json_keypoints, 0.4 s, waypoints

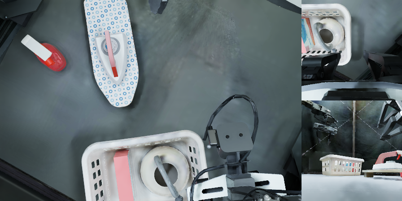R -71 -79 150, 85 41 -34, -40 7 -91, 48. L 191 199 205, 0 1 -100, -60 80 0, 47. Camera 149 23 759, -6 -3 -100, -48 88 0
{"right": {"points": [-172.6, -127.7, 190.7, -57.3, -81.1, 180.8, -84.7, -76.1, 118.9]}, "left": {"points": [190.9, 197.7, 324.6, 171.3, 225.6, 204.8, 211.3, 171.6, 204.5]}}

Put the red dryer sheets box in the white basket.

{"done": true}
